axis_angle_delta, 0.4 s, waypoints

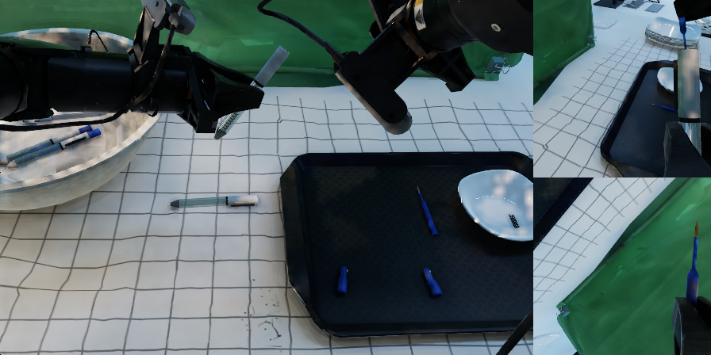R 441 -92 266, 77 7 -64, 40 72 56, 6. L 412 57 220, 34 -89 -30, -92 -38 8, 13. Camera 9 48 518, 67 -3 -74, -1 -100 3

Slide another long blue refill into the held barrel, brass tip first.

right position: 0.7 5.5 8.0; rotation: -0.17 -0.80 0.58 18.5; gripper: 0.0
left position: 0.0 0.0 0.0; gripper: 0.0
